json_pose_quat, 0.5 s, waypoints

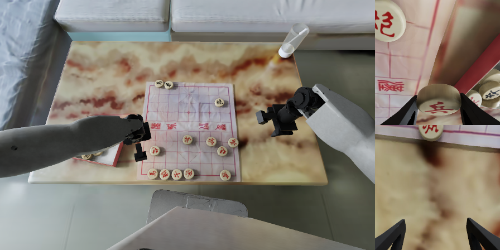R 468 -225 139, -8 13 -99, 97 23 -4, 67. L 369 307 87, 16 23 -96, -41 90 15, 45. Base. Head 8 68. Camera 154 66 822, 37 5 -93, 15 -99 0
{"right": {"position": [0.468, -0.225, 0.139], "rotation": [0.071, -0.619, -0.782, -0.029], "gripper": 0.067}, "left": {"position": [0.369, 0.307, 0.087], "rotation": [0.101, -0.202, 0.969, 0.097], "gripper": 0.045}, "base": [0.000, 0.000, 0.000], "head": [0.139, 1.192]}

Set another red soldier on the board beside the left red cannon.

{"right": {"rotation": [0.071, -0.618, -0.782, -0.029], "gripper": 0.068}, "left": {"position": [0.384, 0.205, 0.074], "rotation": [0.152, -0.260, 0.952, 0.059], "gripper": 0.040}, "base": [0.000, 0.000, -0.001]}
